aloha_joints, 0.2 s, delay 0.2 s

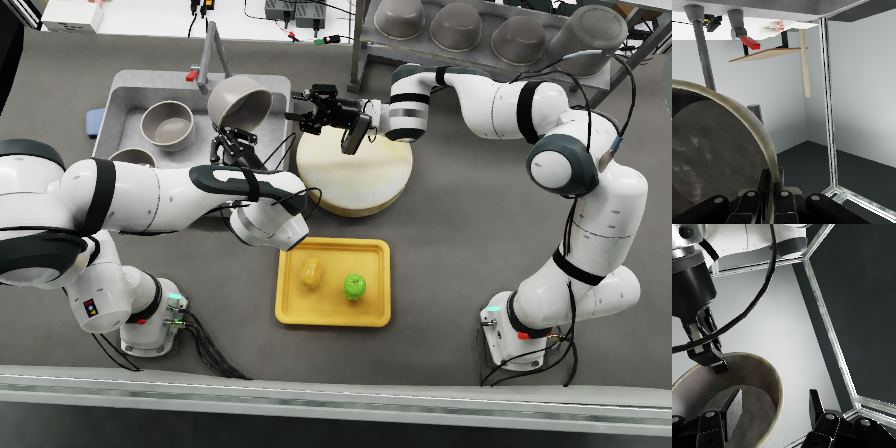R joints 11 35 34 -106 116 105 135, 419 124 399, -16 91 39, 32 -33 89, 60. L joints -62 -2 -9 -144 78 75 43, 375 304 363, 79 61 9, -62 78 11, 8. Camera -190 7 1220, 35 0 -94, 4 -100 1
[-1.082, -0.036, -0.159, -2.520, 1.364, 1.305, 0.753, 0.09, 0.190, 0.605, 0.591, -1.843, 2.018, 1.830, 2.362, 0.67]

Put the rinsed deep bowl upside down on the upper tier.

[-1.082, -0.026, -0.160, -2.530, 1.367, 1.284, 0.751, 0.00, 0.298, 0.690, 0.592, -1.655, 2.024, 1.958, 2.415, 0.67]
